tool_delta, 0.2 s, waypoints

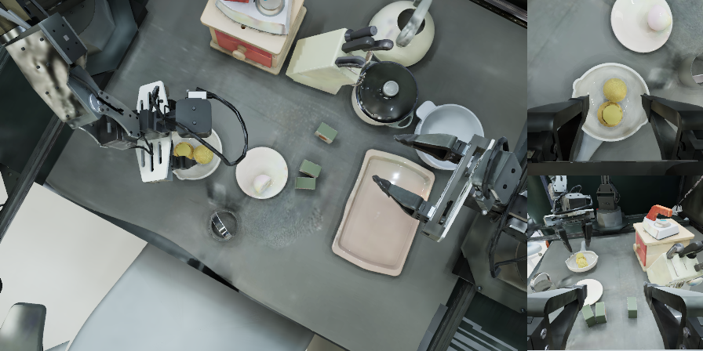R 187 530 46, -82 35 46, 51 9 85, 60. L -127 639 83, 42 90 -9, 8 -13 -99, 54. Camera 725, 0 100 5, 100 0 0

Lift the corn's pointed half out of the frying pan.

L495500509500498502492
